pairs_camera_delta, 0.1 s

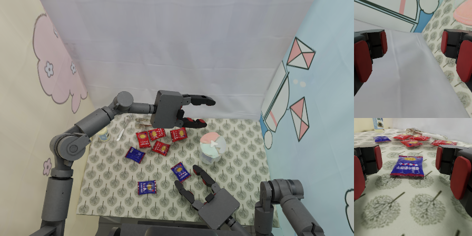R 51 305 1223, -64 -56 54, 76 -56 32, 106. L 153 -27 1188, 88 5 47, -29 83 48, 106. Camera 1261, 0 -49 -87

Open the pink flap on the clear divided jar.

R: position x=+0 y=+0 z=+0 grip=-1 | L: position x=-3 y=+4 z=+6 rotation rx=-0.3 ry=-0.4 rz=+0.1
